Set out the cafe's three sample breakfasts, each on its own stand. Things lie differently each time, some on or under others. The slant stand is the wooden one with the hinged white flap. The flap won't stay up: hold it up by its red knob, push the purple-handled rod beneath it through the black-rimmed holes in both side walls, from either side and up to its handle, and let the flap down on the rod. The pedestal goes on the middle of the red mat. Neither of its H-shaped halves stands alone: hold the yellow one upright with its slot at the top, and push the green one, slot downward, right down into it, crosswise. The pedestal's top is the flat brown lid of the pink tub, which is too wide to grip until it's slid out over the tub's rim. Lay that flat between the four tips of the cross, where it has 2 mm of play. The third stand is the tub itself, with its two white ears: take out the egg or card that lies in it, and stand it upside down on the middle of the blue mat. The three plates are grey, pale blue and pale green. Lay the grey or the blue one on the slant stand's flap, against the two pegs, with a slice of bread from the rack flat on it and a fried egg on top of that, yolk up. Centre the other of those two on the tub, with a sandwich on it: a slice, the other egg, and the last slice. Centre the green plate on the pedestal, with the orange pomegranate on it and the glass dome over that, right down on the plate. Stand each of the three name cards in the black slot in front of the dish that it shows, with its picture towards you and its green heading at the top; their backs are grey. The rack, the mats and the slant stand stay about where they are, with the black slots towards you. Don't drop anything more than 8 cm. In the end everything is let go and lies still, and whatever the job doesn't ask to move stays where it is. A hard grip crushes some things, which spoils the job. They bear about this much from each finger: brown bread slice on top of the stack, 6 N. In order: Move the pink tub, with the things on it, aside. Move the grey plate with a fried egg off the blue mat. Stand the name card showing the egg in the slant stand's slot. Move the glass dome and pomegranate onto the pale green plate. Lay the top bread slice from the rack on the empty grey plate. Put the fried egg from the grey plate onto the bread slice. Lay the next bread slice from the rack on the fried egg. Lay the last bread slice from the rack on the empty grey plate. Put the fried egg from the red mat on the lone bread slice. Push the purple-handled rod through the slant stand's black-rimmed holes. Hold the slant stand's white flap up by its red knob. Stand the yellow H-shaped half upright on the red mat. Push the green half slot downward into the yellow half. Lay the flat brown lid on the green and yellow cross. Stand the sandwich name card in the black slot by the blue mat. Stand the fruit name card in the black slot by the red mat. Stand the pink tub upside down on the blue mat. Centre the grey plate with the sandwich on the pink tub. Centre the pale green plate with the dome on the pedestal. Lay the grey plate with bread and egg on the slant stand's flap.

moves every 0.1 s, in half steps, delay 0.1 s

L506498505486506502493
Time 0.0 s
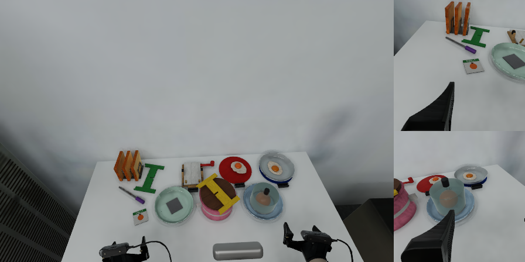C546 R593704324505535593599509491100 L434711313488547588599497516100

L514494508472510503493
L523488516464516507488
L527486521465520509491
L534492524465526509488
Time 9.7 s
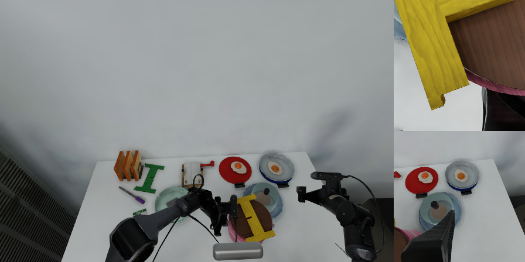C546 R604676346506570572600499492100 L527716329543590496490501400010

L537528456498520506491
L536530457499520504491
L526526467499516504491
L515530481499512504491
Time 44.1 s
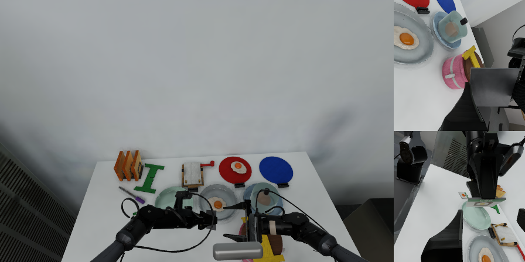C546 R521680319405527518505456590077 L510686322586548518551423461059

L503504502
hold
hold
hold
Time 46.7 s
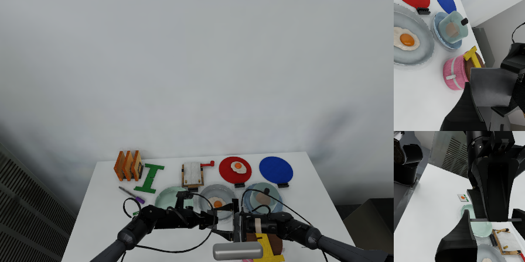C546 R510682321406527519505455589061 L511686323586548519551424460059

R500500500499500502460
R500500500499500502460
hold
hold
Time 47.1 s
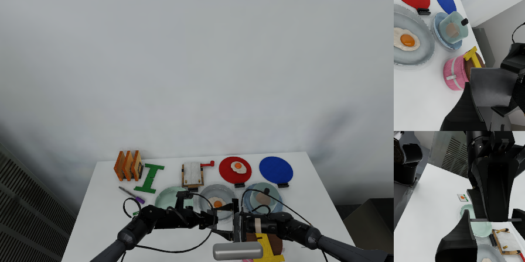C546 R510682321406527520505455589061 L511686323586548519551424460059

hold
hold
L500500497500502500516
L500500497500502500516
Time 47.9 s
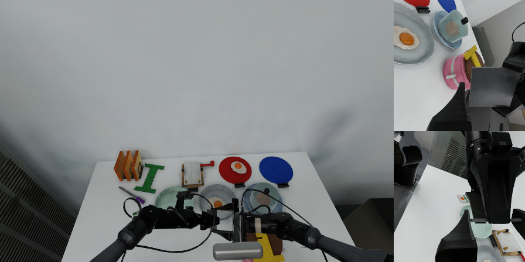C546 R510681321405526519506455589061 L511687322586548518551424461074

hold
L490494500
L480490497
L467482494
L462476490
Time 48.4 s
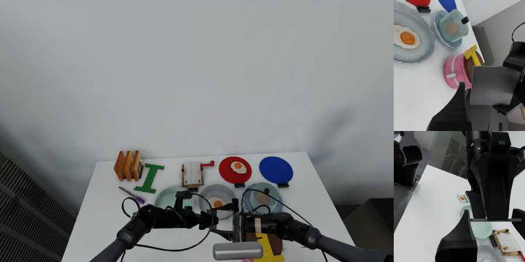C546 R510681321405526519506455589061 L509686323586548517551423461074

L465478490
L470480489
L473482492
L478482493
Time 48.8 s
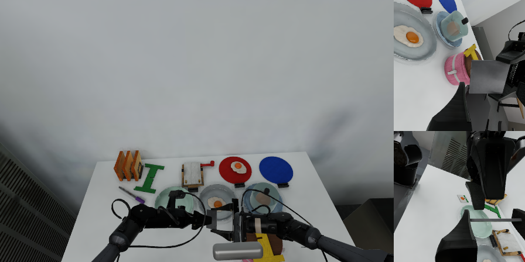C546 R510681321406526519506455589061 L504684322586548517551423461074

L482484494
L482484494
L482482496
L482482496
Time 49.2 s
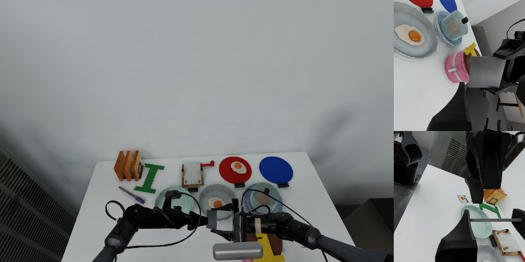C546 R510681321406527519506455589061 L501682321586548517551423461074

L487484497
L492488497
L496490499
L497492500
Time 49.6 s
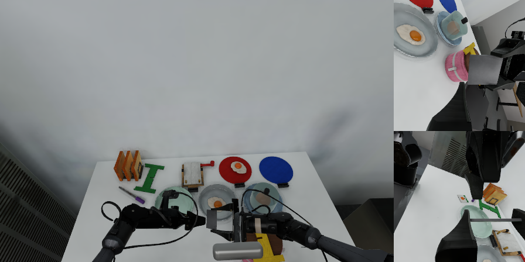C546 R510681321406527519506455589061 L499681320586548516550423461074

L497492500
L497492500
L497492500
L500496500
hold
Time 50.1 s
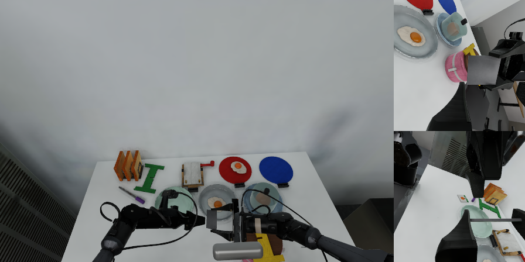C546 R510682321406527519506455589061 L499680320586548517551423460074

hold
hold
R493490522497512498490 L473488509503490510508
R487480543494526498490 L444478517506482518508
R485476549493528499490 L442478516506480518505
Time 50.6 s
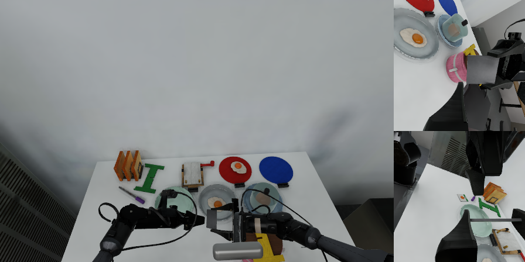C546 R510682322406528521507455589061 L497679321584550520554425460079

R483480555487532500490 L435484515506480522507
R482488559483534499490 L428488517506480525506
R485492549484528498490 L439490513504482521500
R486496550482530496490 L433494514506482522500
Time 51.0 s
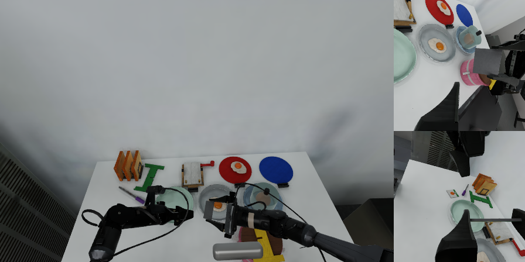C546 R507680330412532535521460589061 L485675324574558533567435465087

R483498550480532497490 L426494516507480523500
R485498542484526498490 L439496513507482521500
R486500545484528498490 L435498515507482523506
R483504548481530498490 L428498517507480526506
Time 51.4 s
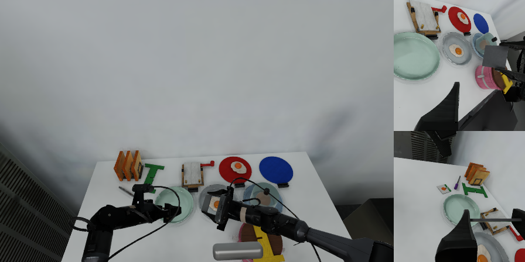C546 R505682338419538544533467589061 L474674327563565542578445469088

R486502540484526498490 L438498515507482521500
R488504541482528496490 L434498517507482521500
R486508545481530495490 L425500518507480523500
R486504537484526498490 L438500515507484521500
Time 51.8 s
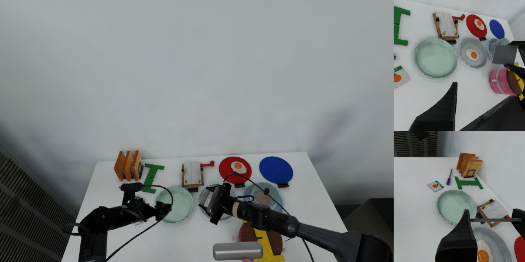C546 R503684344427545552545473585061 L464674329550570551587456477092

R488508539483528499490 L432500515507482523507
R486510540481532498490 L424500519510480526507
R487506533484526498490 L434498520510482523500
R487508536485528496490 L430498521512480524500
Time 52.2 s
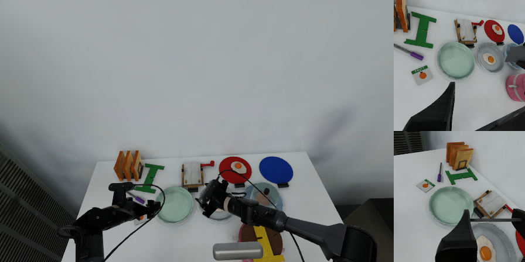C546 R501687351437552558557480580061 L453674331535574557593467485098

R488510539482530496490 L420498524512478527500
R488508531486524499490 L432498523510482523500
R490512533484528498490 L426502523510480526500
R487516536481530498490 L419506526512478527500
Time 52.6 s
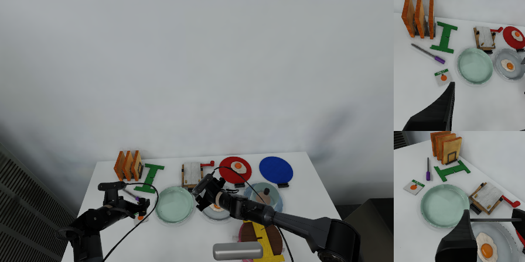C546 R500690357448559561568484572061 L442674333520575563598479494099

R487510530486526499490 L430506521510482523500
R489514530484526500490 L426518521509480525500
R487516533483530499490 L420526521507478526500
R488514529486526499490 L428526520507480523500
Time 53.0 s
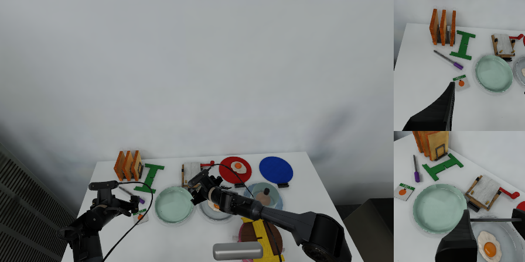C546 R498694362459566563577489563061 L431675336503573569600492503099

R490518533483530499490 L453518514506488515500
R489524537480534500490 L475512509502494507500
R487532543477540500490 L488510506
R489538547476542499490 L492508507
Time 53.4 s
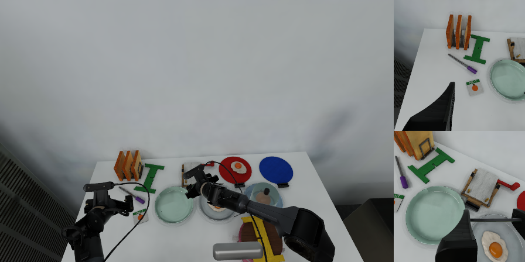C546 R496699368470572562586492550061 L425676338493570571600500509099

R491544547476542499490 L492508507
R491548547474544500490 L493508505
R494556546476542502490 L495506503
R495556542479538501490 L496506502
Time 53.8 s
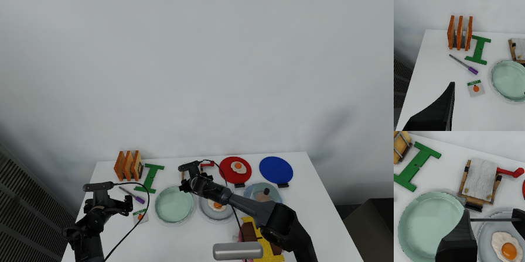C546 R493708375485581557595496530061 L424676338492570571599501510099

R498544532483530502490 L498504503
R500534523486524502490
R499526517490518503490
R499522514493514502490
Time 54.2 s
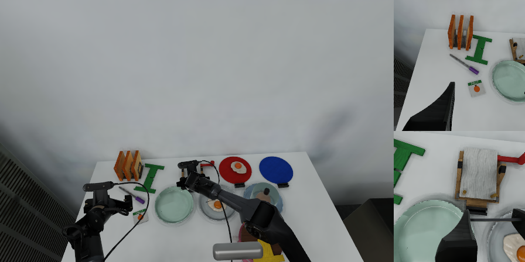C546 R492717380494586551599498515061 L424677338492570571599501510099

R499518512493512502490
R500514510494512501490
R503508510496510502490
R503506510496510502490
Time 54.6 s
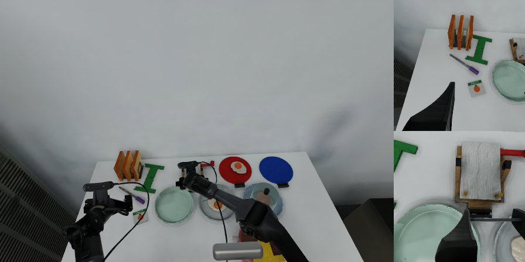C546 R491722382497587548599498510061 L424677338492570571599501510099

R501506508496508502490
R501506508496508502490
R502506507496508502490
R503506505497506500490
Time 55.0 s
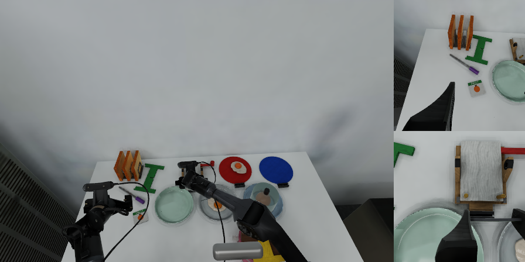C546 R491724383498588548600498507061 L424677338492570571599501510099

R504504501
R506504499
R506504499
R506504499
R504504498
